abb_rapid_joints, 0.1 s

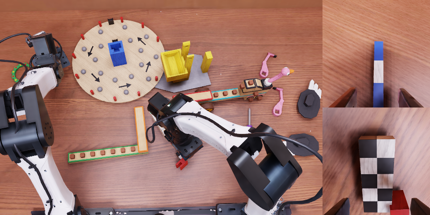R joints 43 109 70 -65 -1 96, 201 -65 48, -20 -15 -97, -78 -57 25, 52. L joints 10 129 80 2 -12 -13, 538 387 32, 62 33 -72, 47 -88 0, 36. Camera 48 24 895, 32 -2 -95, -3 -100 1
T_ROB_R: MoveAbsJ [42.7,109.2,69.6,-64.7,-1.1,95.8], vmax, fine, tool0;
T_ROB_R: g_MoveTo 52.3;
T_ROB_L: MoveAbsJ [10.5,128.8,80.1,1.5,-12.3,-12.6], vmax, fine, tool0;
T_ROB_L: g_MoveTo 36.1;

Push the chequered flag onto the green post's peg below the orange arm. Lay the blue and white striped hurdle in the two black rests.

T_ROB_R: MoveAbsJ [42.2,109.7,67.9,-62.1,-1.2,95.3], vmax, fine, tool0;
T_ROB_R: g_MoveTo 53.3;
T_ROB_L: MoveAbsJ [10.8,131.4,83.0,1.0,-12.5,-12.5], vmax, fine, tool0;
T_ROB_L: g_MoveTo 36.0;
